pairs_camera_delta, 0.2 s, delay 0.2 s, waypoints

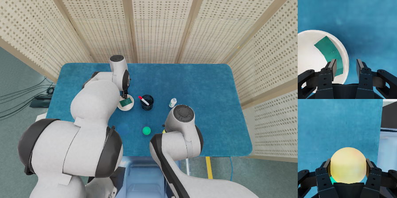R 112 196 718, -1 45 89, 0 89 -45, 53. L -162 -31 905, -2 52 85, 0 -85 52, 35. Camera 894, 1 -36 -93

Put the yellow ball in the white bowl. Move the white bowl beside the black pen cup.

R: position x=-10 y=-11 z=-3 rotation rx=+0.1 ry=+0.2 rz=+0.2 grip=-39 | L: position x=-2 y=-12 z=-29 rotation rx=-0.1 ry=+0.0 rz=-0.3 grip=+2
